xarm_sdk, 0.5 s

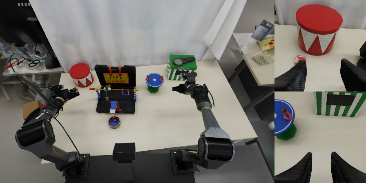R 367 -334 233, 64 -2 -77, -3 -100 0, 26. L 421 373 170, 86 -8 -50, 0 -99 16, 49. Camera -112 -33 950, 54 -3 -84, -5 -100 0
right.set_servo_cartesian([367.4, -333.8, 233.1, 179.7, -39.8, -1.7])
right.set_gripper_position(222)
left.set_servo_cartesian([421.5, 373.3, 170.2, 162.5, -58.4, 15.2])
left.set_gripper_position(419)

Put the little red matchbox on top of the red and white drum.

right.set_gripper_position(228)
left.set_servo_cartesian([458.7, 409.1, 112.6, 174.9, -54.4, 2.9])
left.set_gripper_position(427)
